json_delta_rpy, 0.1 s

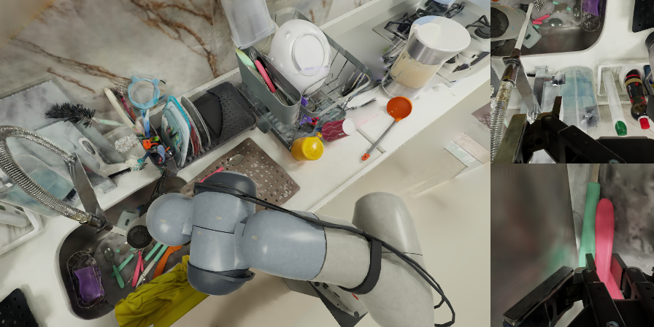R 555 147 27, 48 3 -88, -88 10 -47, 23. L 346 352 594, 48 2 -88, 2 100 3, 88. Camera 131 -47 1014, 36 -26 -90, -58 -81 0

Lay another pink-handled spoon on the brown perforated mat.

{}
